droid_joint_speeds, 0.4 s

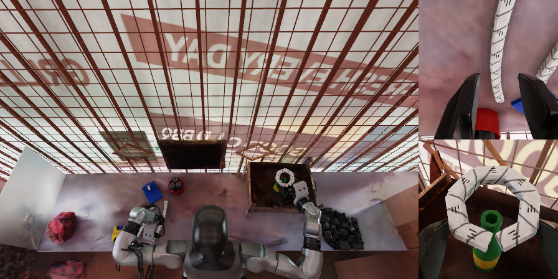R joints 21 -76 -49 -5 70 27 39, 294 -317 250, 88 34 -33, 37 -93 3, 73. L joints 22 91 32 -21 61 -76 -29, 156 270 72, 14 -3 -99, 17 99 0, 35. Camera -89 0 1191, 54 3 -84, 4 -100 -2

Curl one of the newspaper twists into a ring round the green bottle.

[0.00, -0.11, 0.15, 0.04, 0.00, 0.05, -0.01, 0.59, -0.01, 0.01, -0.01, 0.00, 0.00, 0.01, 0.01, 0.57]
